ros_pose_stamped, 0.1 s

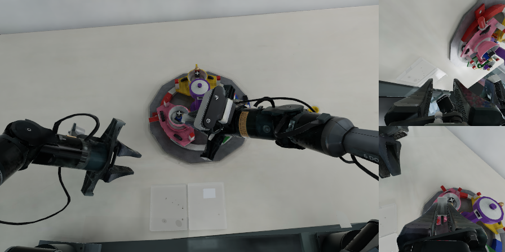R 279 2 151, 37 75 -55, 92 -36 13, 16. L 196 143 126, 9 -62 -78, 75 -48 46, 37. Camera 2 0 695, 43 2 -90, -4 -100 -4
right_pose: {position: {x: 0.2786, y: 0.0016, z: 0.1508}, orientation: {x: -0.710, y: -0.521, z: -0.423, w: 0.217}}
right_gripper: {position: 0.0162}
left_pose: {position: {x: 0.1958, y: 0.1433, z: 0.1263}, orientation: {x: 0.854, y: 0.403, z: -0.097, w: 0.315}}
left_gripper: {position: 0.0367}

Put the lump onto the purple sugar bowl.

right_pose: {position: {x: 0.2548, y: 0.0243, z: 0.1307}, orientation: {x: -0.674, y: -0.568, z: -0.411, w: 0.234}}
right_gripper: {position: 0.0000}
left_pose: {position: {x: 0.1981, y: 0.1329, z: 0.1259}, orientation: {x: 0.821, y: 0.442, z: -0.151, w: 0.327}}
left_gripper: {position: 0.0370}
